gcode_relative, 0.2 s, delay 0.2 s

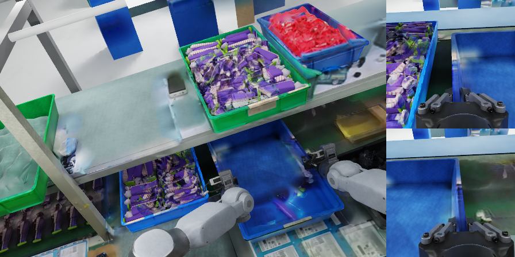R 802 -330 92, 83 10 -55, 11 -99 -1, 17. L 798 13 92, 83 9 -55, 10 -99 -1, 17. Camera 1 7 1096, 75 6 -66, -12 -97 -22

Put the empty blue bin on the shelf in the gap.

T1 G91 G1 X-7.4 Y0.2 Z4.5 A0.0 B0.0 C0.0 S0.0
T2 G91 G1 X-7.3 Y0.0 Z4.8 A0.0 B0.0 C0.0 S0.0
